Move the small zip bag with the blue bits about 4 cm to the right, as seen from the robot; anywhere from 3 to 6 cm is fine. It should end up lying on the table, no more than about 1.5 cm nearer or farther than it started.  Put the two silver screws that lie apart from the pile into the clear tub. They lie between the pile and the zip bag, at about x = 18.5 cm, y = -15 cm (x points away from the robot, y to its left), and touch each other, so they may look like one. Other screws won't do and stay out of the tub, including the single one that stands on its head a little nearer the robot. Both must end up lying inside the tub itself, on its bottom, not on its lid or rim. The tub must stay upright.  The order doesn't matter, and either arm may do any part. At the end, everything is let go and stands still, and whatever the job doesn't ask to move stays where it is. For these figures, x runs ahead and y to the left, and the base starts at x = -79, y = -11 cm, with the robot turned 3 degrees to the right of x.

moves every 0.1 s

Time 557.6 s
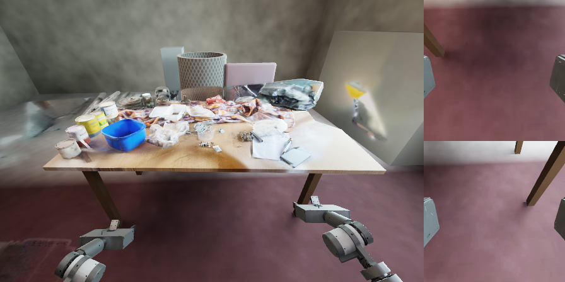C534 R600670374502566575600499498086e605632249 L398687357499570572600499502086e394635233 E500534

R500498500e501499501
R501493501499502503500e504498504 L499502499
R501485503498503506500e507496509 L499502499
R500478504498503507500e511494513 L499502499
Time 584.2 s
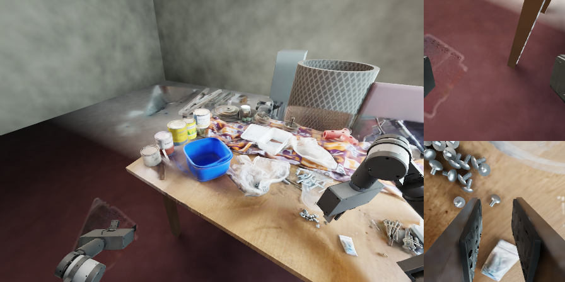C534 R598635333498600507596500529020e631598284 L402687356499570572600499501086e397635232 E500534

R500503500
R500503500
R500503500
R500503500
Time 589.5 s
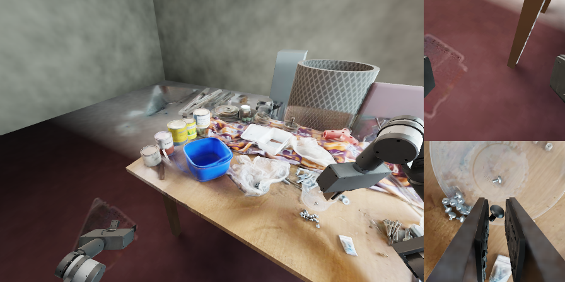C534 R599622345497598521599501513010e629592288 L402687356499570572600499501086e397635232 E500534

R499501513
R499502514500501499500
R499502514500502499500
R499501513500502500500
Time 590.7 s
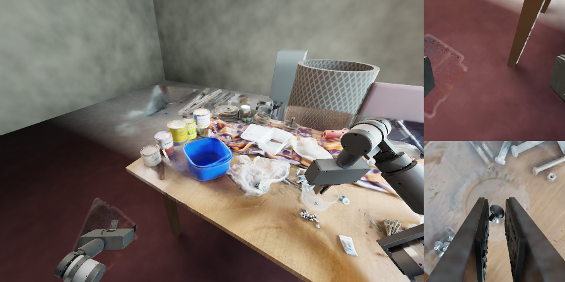C534 R598630357498598520600501505010e623592291 L402687356499570572600499501086e397635232 E500534

R500508503
R500508502
R500512502500501500500
R500514501
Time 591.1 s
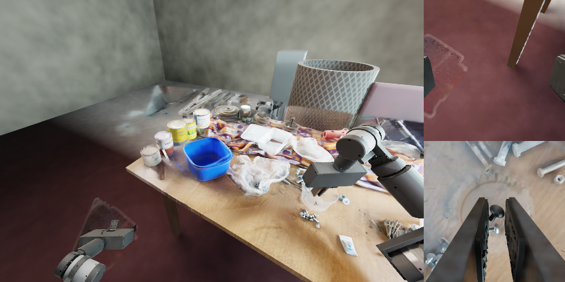C534 R598635358499598520600501504010e623594290 L402687356499570572600499501086e397635232 E500534

R499514502500502500500
R500509501
R500509500
R500512500
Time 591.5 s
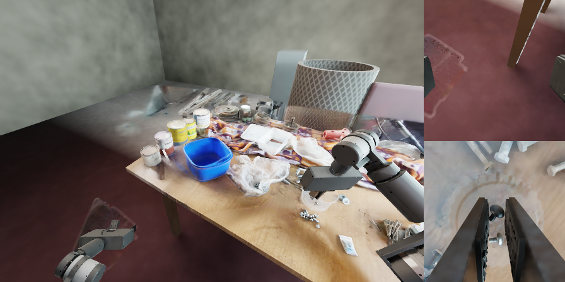C534 R598639358499598520600501502010e623596289 L402687356499570572600499501086e397635232 E500534

R500508500500500500510
R500502500500500500510
hold
hold
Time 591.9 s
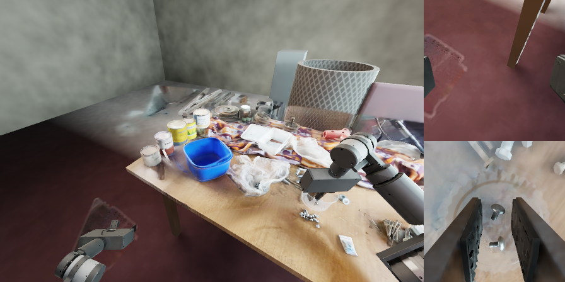C534 R598641358499598520600501502020e623597288 L402687356499570572600499501086e397635232 E500534

hold
hold
R500494499
R500488498500501500500
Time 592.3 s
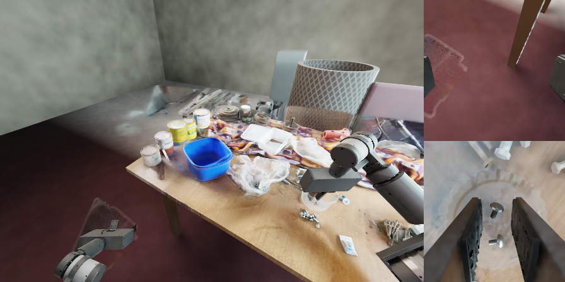C534 R598639358499598520600500502020e623596289 L402687356499570572600499501086e397635232 E500534

R500486497
R500487497500501500500
R500491498
R501491497
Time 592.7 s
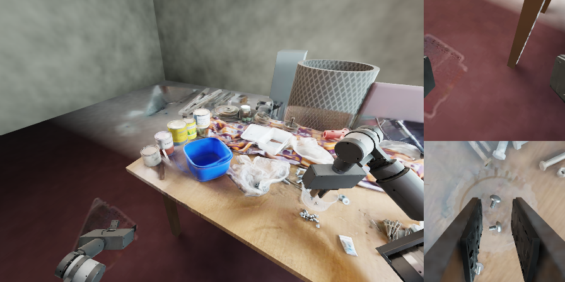C534 R598635357500598520600500501020e623595290 L402687356499570572600499501086e397635232 E500534

R501489496500501500500
R502487495
R502487495500501500500
R501487495
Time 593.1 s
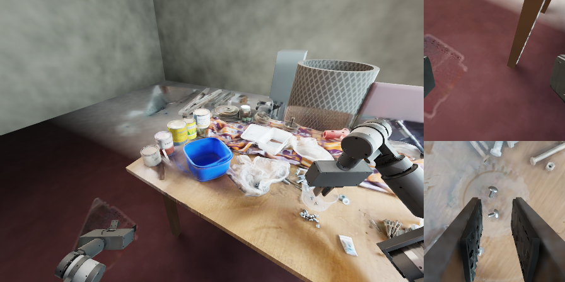C534 R599629355500598520600500500020e623593291 L402687356499570572600499501086e397635232 E500534

R501487495500501500500e494499503
R502490497e493500503
R501491496500501500540
R502489494500502500540
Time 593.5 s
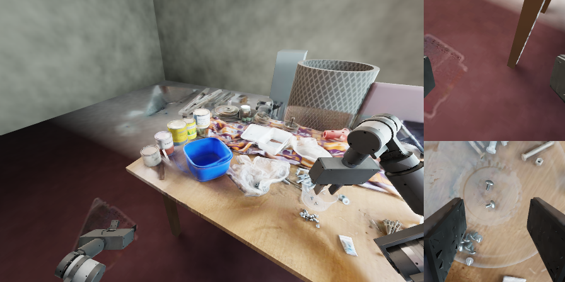C534 R600624353500598520600500497052e622593292 L402687356499570572600499501086e397635232 E500534

R503488493500501500526
R503489493500501500510
R503489493
R503491495
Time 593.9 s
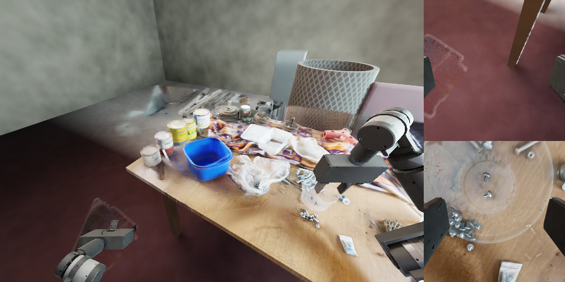C534 R601620350501598520600500496070e622591292 L402687356499570572600499501086e397635232 E500534

R501496498
Re495502501
hold
hold
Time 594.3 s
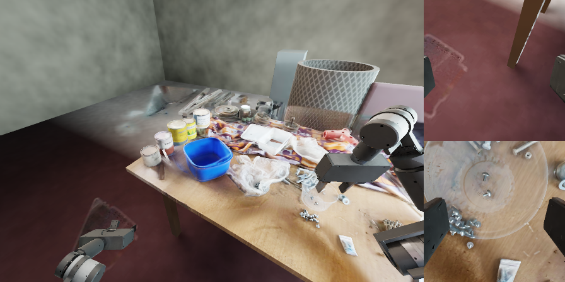C534 R601619350501598520600500496070e621591292 L402687356499570572600499501086e397635232 E500534

hold
hold
hold
hold
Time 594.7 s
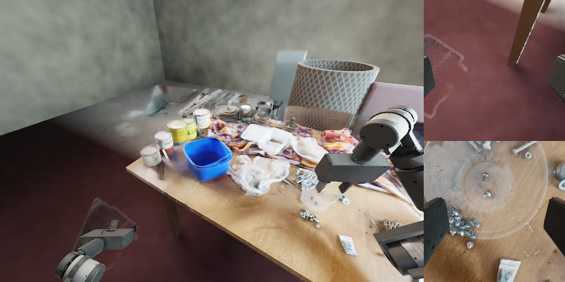C534 R601619350501598520600500496070e621591292 L402687356499570572600499501086e397635232 E500534

hold
hold
hold
hold
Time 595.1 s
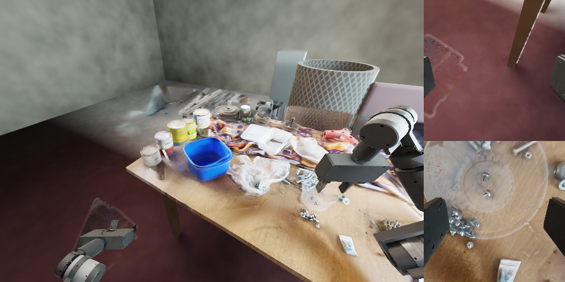C534 R601619350501598520600500496070e621591292 L402687356499570572600499501086e397635232 E500534

hold
hold
hold
hold
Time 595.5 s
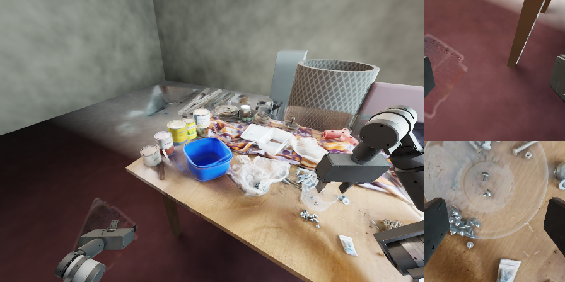C534 R601619350501598520600500496070e621591292 L402687356499570572600499501086e397635232 E500534

done
